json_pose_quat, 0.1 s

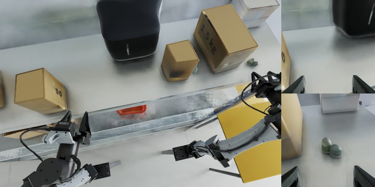R 235 -527 442, 96 -14 -25, -15 -99 -2, 62. L 210 186 471, 96 -25 -11, -25 -97 -1, 55. Camera 50 1 983, 35 -7 -93, -20 -98 0
{"right": {"position": [0.235, -0.527, 0.442], "rotation": [0.038, 0.788, -0.065, 0.611], "gripper": 0.062}, "left": {"position": [0.210, 0.186, 0.471], "rotation": [0.082, 0.738, -0.096, 0.663], "gripper": 0.055}}

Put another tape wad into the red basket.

{"right": {"position": [0.241, -0.536, 0.443], "rotation": [0.052, 0.787, -0.076, 0.610]}, "left": {"position": [0.210, 0.189, 0.472], "rotation": [0.082, 0.738, -0.093, 0.664]}}
